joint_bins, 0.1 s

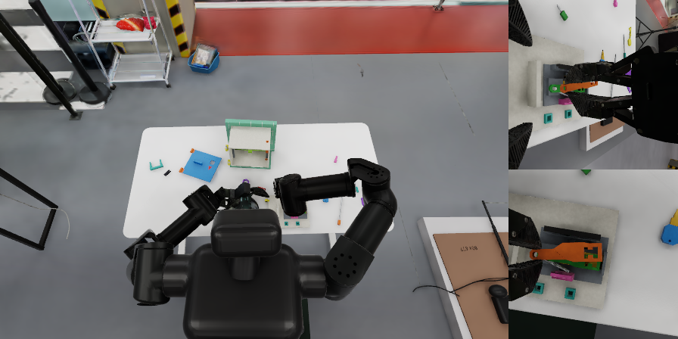R joints -87 -39 109 -125 157 -75 -45, 354 -159 58, 1 -9 -100, -98 -20 1, 14. L joints -19 30 -45 -103 9 23 -48, 358 -91 57, 2 -87 -49, -100 -3 1, 88. Camera -122 -30 1256, 49 1 -87, 1 -100 -1

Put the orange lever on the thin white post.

128 128 128 128 127 128 128 0 128 128 128 129 128 128 128 238
